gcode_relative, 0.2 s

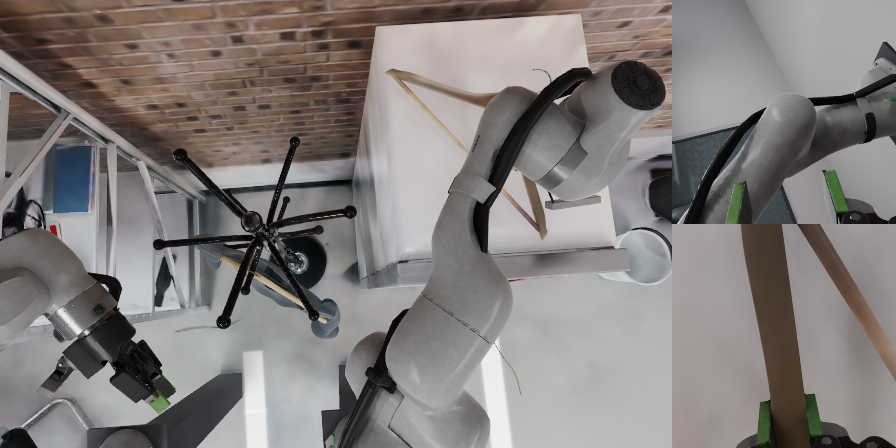R 602 -648 1562, 1 -1 -100, -17 98 -1, 21. L 228 32 1619, -79 -53 -31, 25 18 -95, 49. Camera 380 -268 2419, 15 -1 -99, -7 -100 0

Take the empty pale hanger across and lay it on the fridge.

T1 G91 G1 X0.1 Y0.3 Z-0.2 A0.0 B0.0 C0.0 S0.0
T2 G91 G1 X0.0 Y0.0 Z0.0 A0.0 B0.0 C0.0 S49.4
